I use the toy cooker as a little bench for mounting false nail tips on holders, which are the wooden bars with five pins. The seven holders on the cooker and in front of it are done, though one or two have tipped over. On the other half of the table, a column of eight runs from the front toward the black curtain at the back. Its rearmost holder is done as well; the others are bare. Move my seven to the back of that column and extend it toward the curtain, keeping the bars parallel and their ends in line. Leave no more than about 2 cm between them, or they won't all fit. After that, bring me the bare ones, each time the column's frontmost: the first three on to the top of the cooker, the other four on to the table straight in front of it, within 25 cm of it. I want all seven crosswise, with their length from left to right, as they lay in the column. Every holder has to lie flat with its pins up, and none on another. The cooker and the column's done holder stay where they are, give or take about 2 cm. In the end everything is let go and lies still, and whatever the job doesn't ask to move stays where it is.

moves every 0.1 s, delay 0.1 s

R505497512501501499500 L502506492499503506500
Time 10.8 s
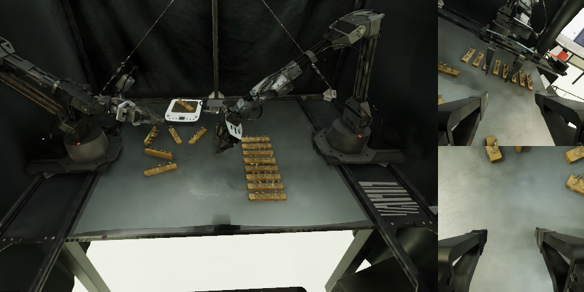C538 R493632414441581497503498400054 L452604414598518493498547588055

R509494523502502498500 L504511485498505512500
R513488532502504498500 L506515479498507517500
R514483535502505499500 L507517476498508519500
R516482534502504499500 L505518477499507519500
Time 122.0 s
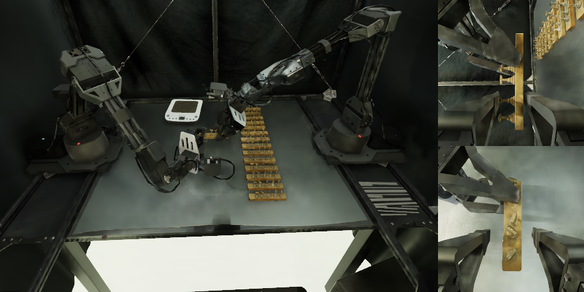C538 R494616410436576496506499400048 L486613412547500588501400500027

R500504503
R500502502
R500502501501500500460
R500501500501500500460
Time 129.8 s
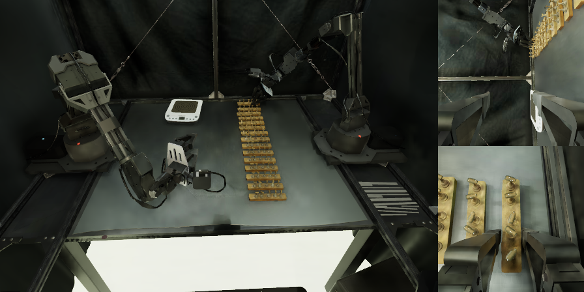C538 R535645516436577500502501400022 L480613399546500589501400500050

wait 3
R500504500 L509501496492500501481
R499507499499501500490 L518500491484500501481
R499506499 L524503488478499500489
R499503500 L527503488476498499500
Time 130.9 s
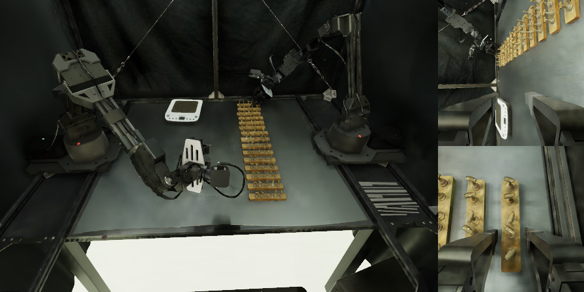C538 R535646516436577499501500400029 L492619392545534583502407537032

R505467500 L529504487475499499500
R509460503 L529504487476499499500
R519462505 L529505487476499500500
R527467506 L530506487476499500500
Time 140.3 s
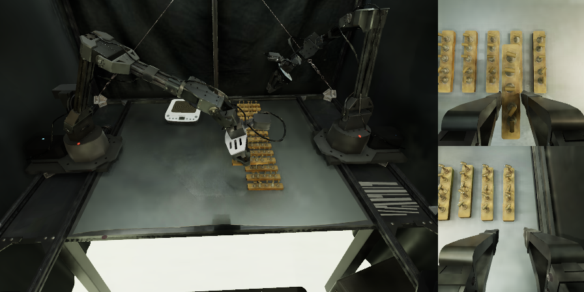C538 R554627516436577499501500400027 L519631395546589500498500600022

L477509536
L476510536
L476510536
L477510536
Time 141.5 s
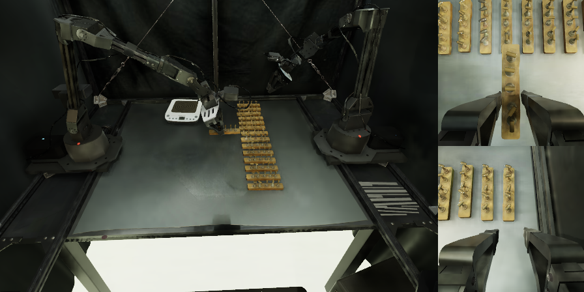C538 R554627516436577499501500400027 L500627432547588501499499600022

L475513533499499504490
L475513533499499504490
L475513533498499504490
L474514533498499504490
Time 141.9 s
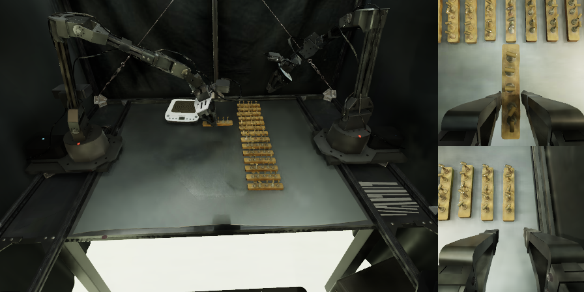C538 R554627516436577499501500400027 L493626445547588502500498600022

L475513533498498503490
L475513532498498504490
L475513532497498504490
L474513531497499504490
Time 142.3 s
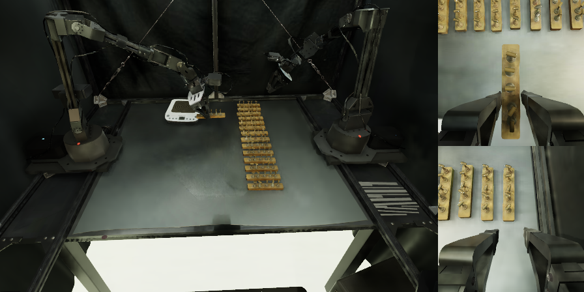C538 R554627516436577499501500400027 L486625457547588503499497600022

L475513531497499504490
L475513531497499504490
L476512530497499503490
L478510531497499502490
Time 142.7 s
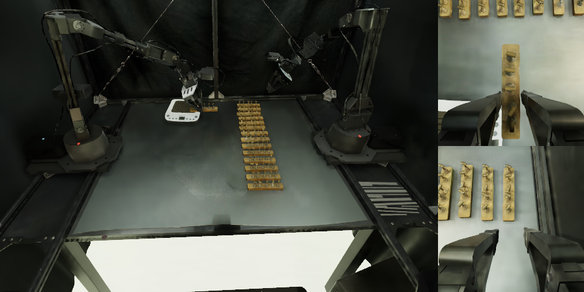C538 R554627516436577499501500400027 L479625469546589503500497600022

L479509532497498502490
L480507533497498502490
L481508533497499502490
L481510532496499502490
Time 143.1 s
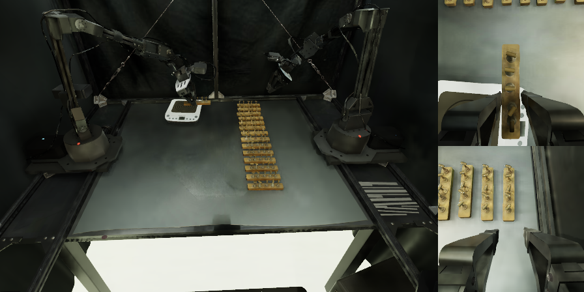C538 R554627516436577499501500400027 L471624481546589504499496600022

L480512532496499503490
L481512532496499503490
L481512531496499502490
L481514532496499502490
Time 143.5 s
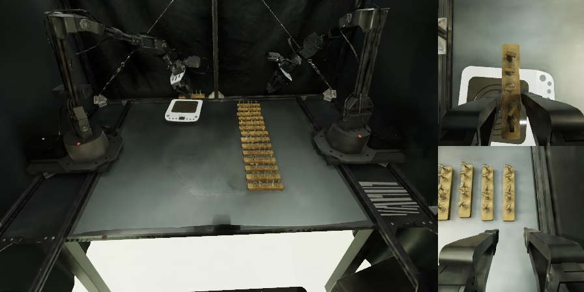C538 R554627516436577499501500400027 L465622493545589504499496600022

L482513531496499502490
L488514520496500502490
L490519516495500501490
L491522514495500501490
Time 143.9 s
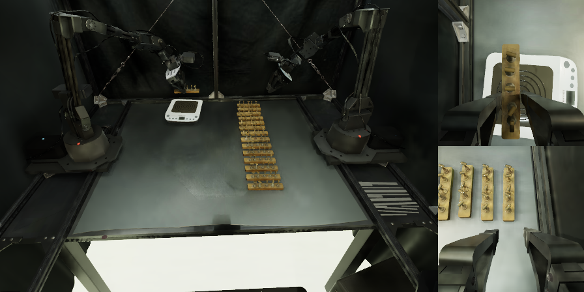C538 R554627516436577499501500400027 L459622503544589504499496600022

L491522515496499501490
L493525510496499501490
L497526504496499501490
L499526501496500501490
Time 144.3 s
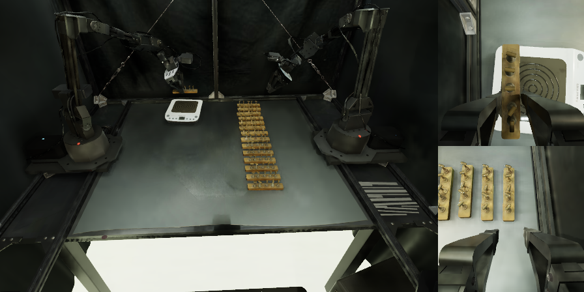C538 R554627516436577499501500400027 L456625508544589504499496600022

L499525499496500501490
L498524499496499501490
L498524498496499501490
L497526496495499502490
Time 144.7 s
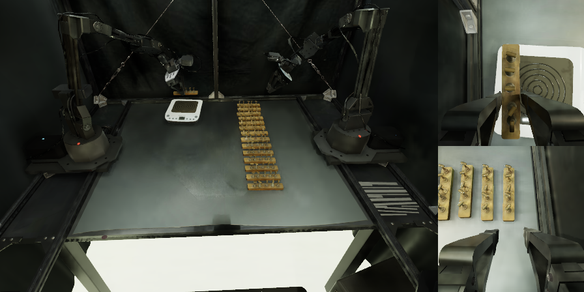C538 R554627516436577499501500400027 L456627510545589505499495600022

L497526495495499502490
L496524494495499502490
L496522493495500502490
L496521493494500502490
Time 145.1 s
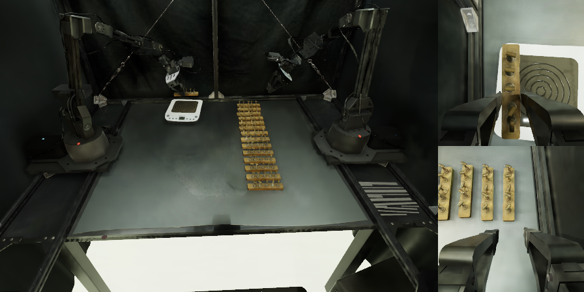C538 R554627516436577499501500400027 L457629510545589505499495600022

L496520493494499502490
L496520493495499502490
L497519493495499501490
L498515495496499501490
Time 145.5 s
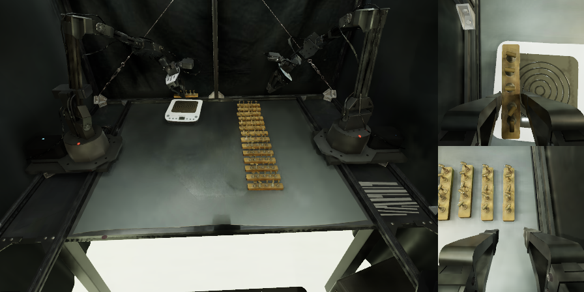C538 R554627516436577499501500400027 L456631510544590503499497600022

L498509497
L498504498
L499502498
hold
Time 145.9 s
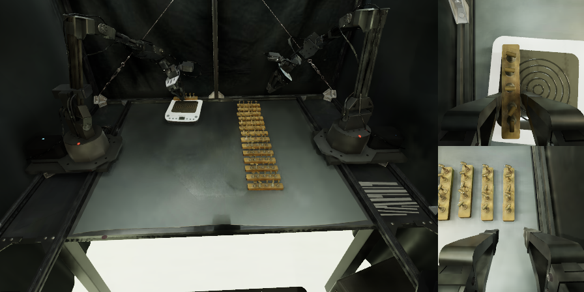C538 R554627516436577499501500400027 L456634509544590501499499600022

hold
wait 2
L500503500
L501505501
L500508501
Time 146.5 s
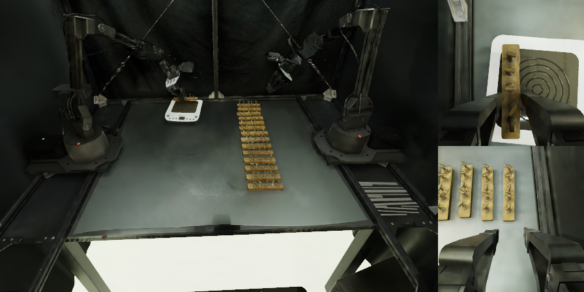C538 R554627516436577499501500400027 L456635508544590501498500600022

L500510501
L500507500
L500503500
L500501500500501500514
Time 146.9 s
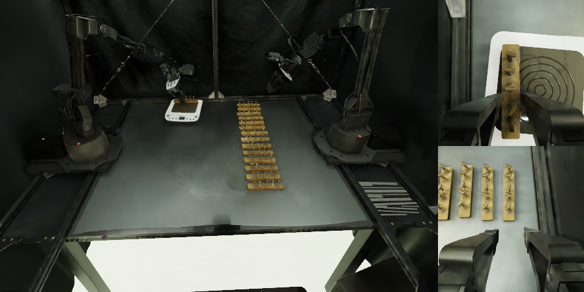C538 R554627516436577499501500400027 L456637509544590501498500600022

L501500500500501500506
L500486500
L501473500
L504462497
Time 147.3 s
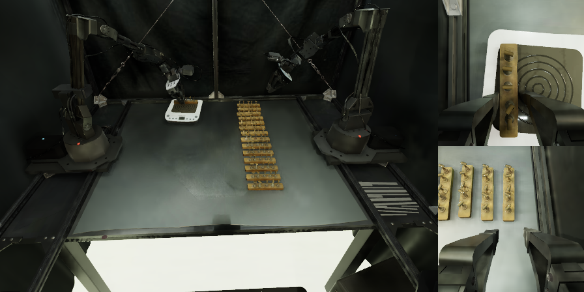C538 R554627516436577499501500400027 L455637508543590499499502600028

L508456495503500498500
L515468484503501499500
L522479474503502499500
L525489466502502500500
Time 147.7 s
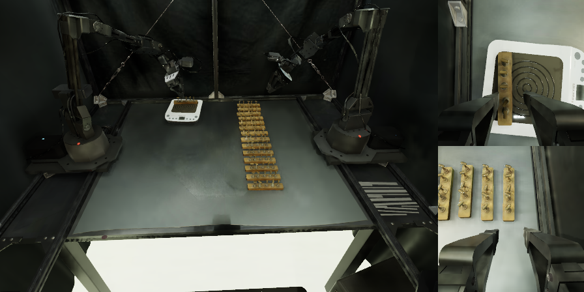C538 R554627516436577499501500400027 L457628505543590500497502600028

L523495463
L522496463502501500505
L521496464502501500505
L522497464
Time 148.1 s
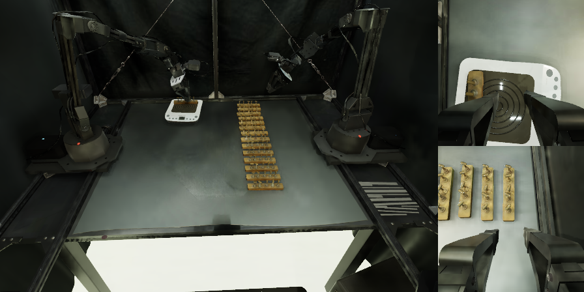C538 R554627516436577499501500400027 L464627493542591500497501600030

L521497464502502501500
L521498464
L521497463
L522497463
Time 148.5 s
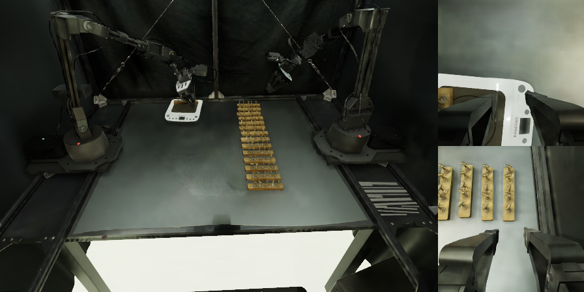C538 R554627516436577499501500400027 L471628481541591500498501600032

L521497463501501500500
L521497463
L520498464
L521498463502502500500
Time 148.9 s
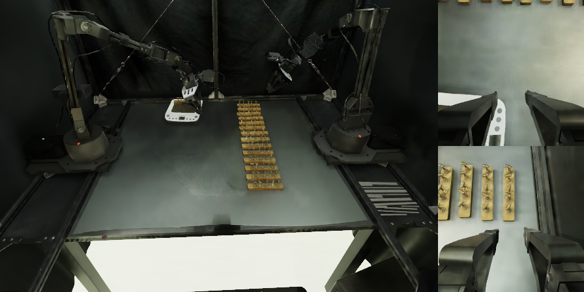C538 R554627516436577499501500400027 L479629469540592500497501600032

L521497464
L521498463501502501500
L522498464
L524498465
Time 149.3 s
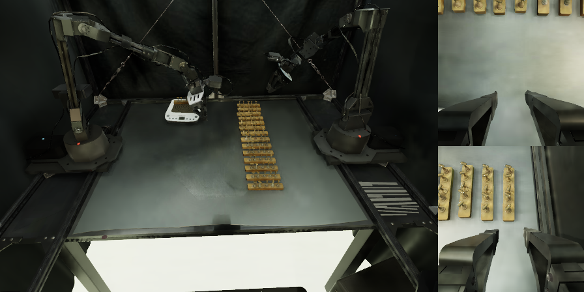C538 R554627516436577499501500400027 L485629456538592500497501600032

L525497465
L525497464502502500500
L525497464
L525496463502503500500
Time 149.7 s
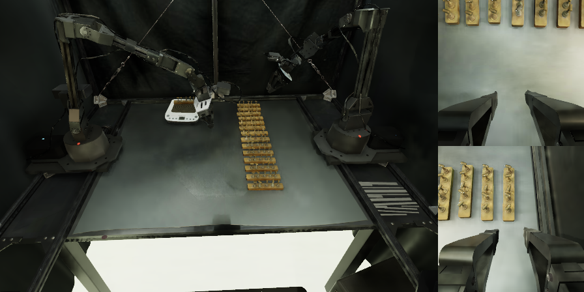C538 R554627516436577499501500400027 L491630444537593500497502600032

L525496463
L525496464
L525496464
L525496463501502499500
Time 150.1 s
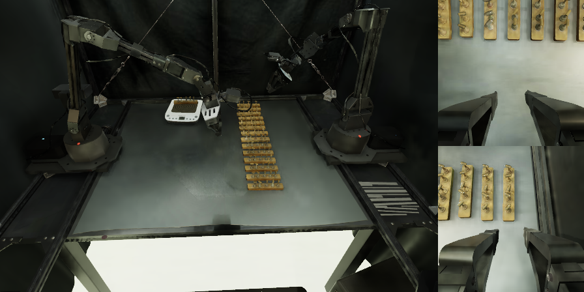C538 R554627516436577499501500400027 L499630433535594500497501600032

L524496462
L524496462501502500500
L525495462
L524495462
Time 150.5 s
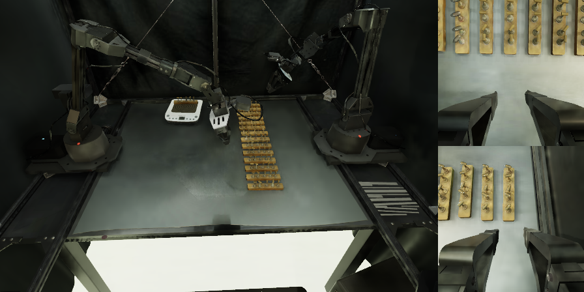C538 R554627516436577499501500400027 L506631421534594499498501600032

L524495462
L524494460501501499500
L524494461
L524494461
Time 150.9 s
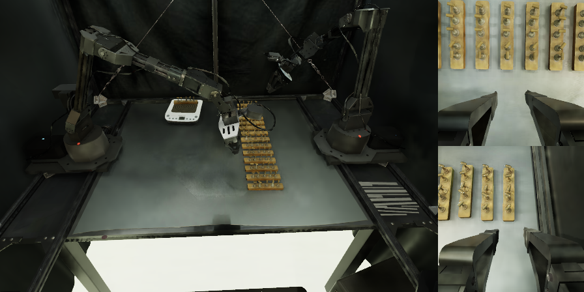C538 R554627516436577499501500400027 L513632409532595500497501600032

L524493461501502499500
L524492461
L523492461
L517491473
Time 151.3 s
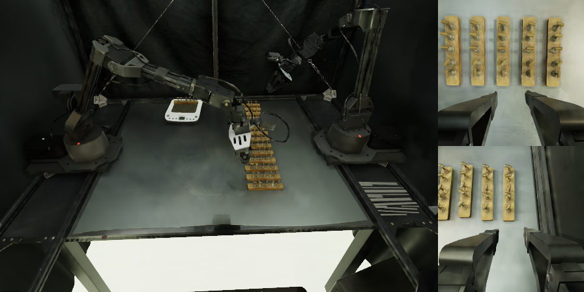C538 R554627516436577499501500400027 L520633397531595500498501600032

L515492475
L516492477500501498500
L515493477
L512493478
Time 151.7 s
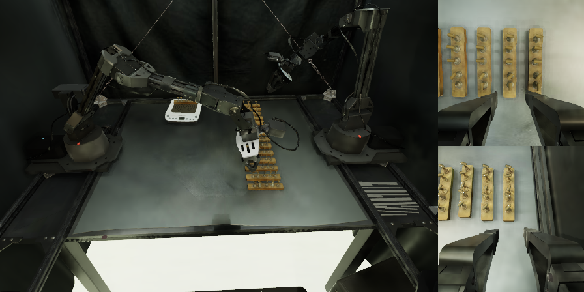C538 R554627516436577499501500400027 L524633390530595500498501600032

L511492479
L510493482
L510492485
L507491489
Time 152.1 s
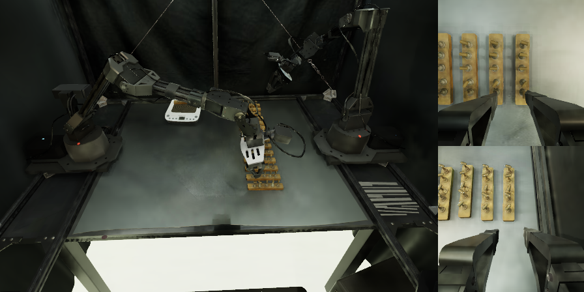C538 R554627516436577499501500400027 L527635385529596499498501600032

L507491491
L507493490
L507494489
L507495489
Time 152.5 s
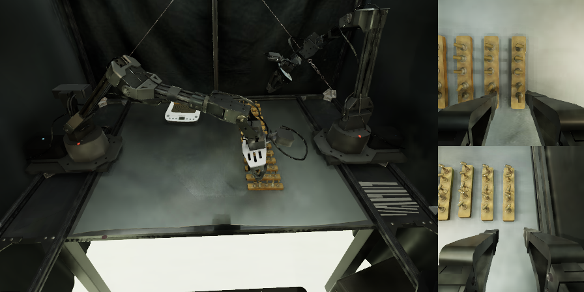C538 R554627516436577499501500400027 L528636384529596499498501600032

L506492490
L505489492
L504489493
L505488494
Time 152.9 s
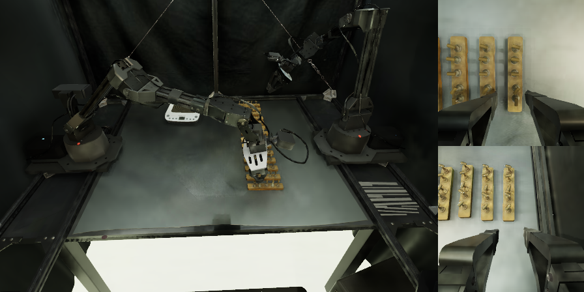C538 R554627516436577499501500400027 L528637382529596499498501600032

L505488494
L504488494
L503491495
L502492496
L502493499
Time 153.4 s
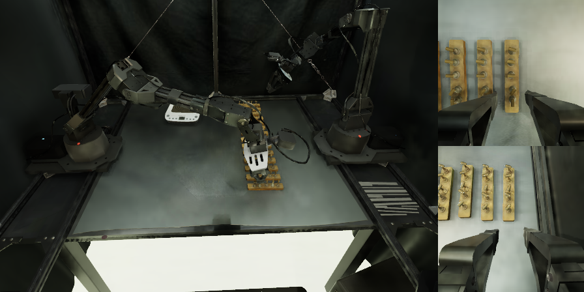C538 R554627516436577499501500400027 L529636381531595500499501600032

L501495500
L501496501
L501496501
L501496500
L501496500
L501497500
L500497500
hold
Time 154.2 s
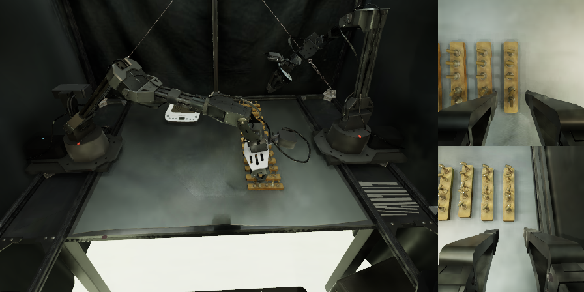C538 R554627516436577499501500400027 L530635381532595500499501600032

hold
hold
hold
L500516501500499501500
L500530501
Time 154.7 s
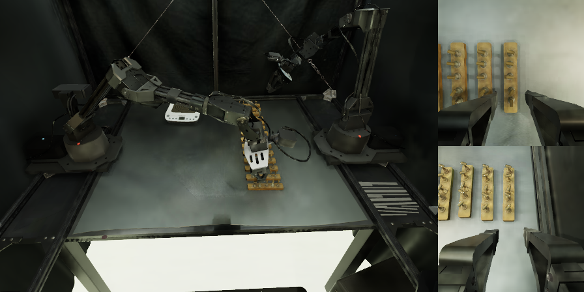C538 R554627516436577499501500400027 L530634381532595499499501600032

L498538501
L496544502502500504500
L495537503502500504500
L494530503502500504500
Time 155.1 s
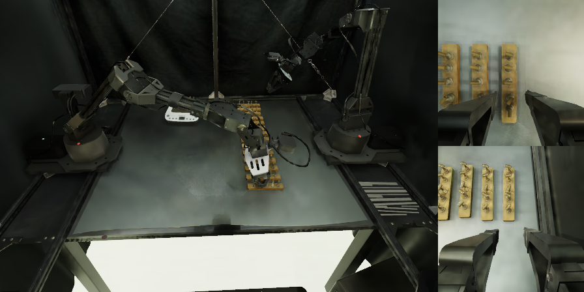C538 R554627516436577499501500400027 L531640380534594499499502600032

L494523503501500504500
L494521503501500504500
L495518503501500503500
L494518503501500504500
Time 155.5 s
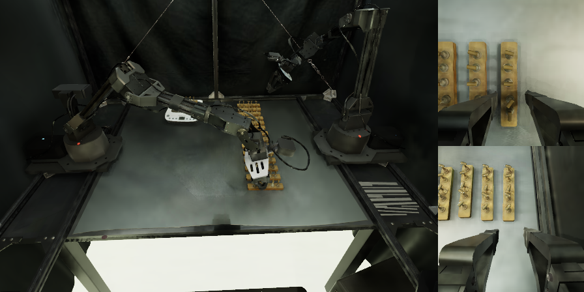C538 R554627516436577499501500400027 L531642380534594499499502600032

L494518503501500504500
L495518503502500504500
L496514502
L497507503
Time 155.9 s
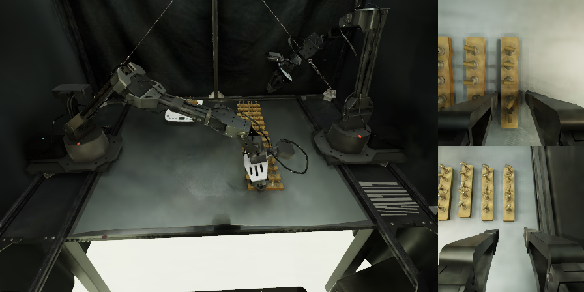C538 R554627516436577499501500400027 L530646381531595500499501600032

L499502501
hold
L499502500500500500468
L500502501500500500468
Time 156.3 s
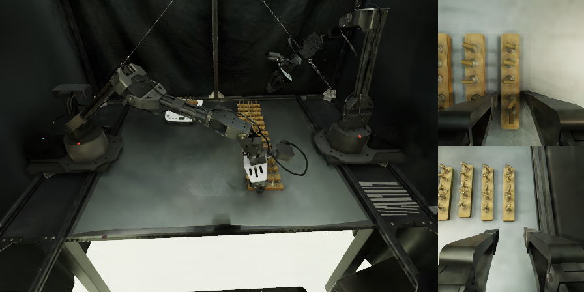C538 R554627516436577499501500400027 L530646381531595500499501600027

L500501502500500500479
L499501501500500500479
L499502501500500500479
L499487500
L499474500
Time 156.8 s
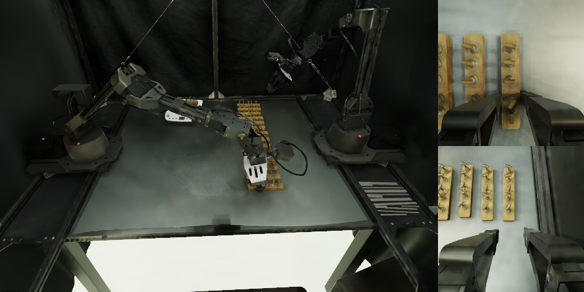C538 R554627516436577499501500400027 L530646381531595500499501600022

L499464500
L503456498
L506460498499500497490
L506470498499500496490
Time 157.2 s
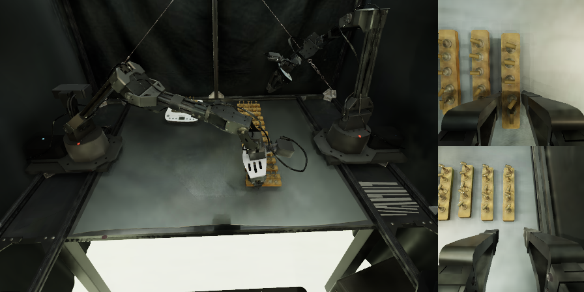C538 R554627516436577499501500400027 L528641381527596501498500600022

L506479498499501496490
L506481499499500496490
L506482499499500497490
L506482499499500496490
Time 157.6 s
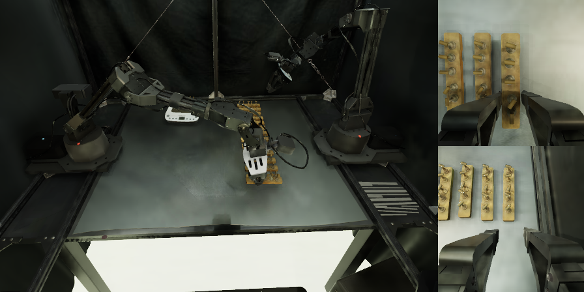C538 R554627516436577499501500400027 L528639381528596501498500600022

L505485498499501497490
L503490499
L502496500
hold
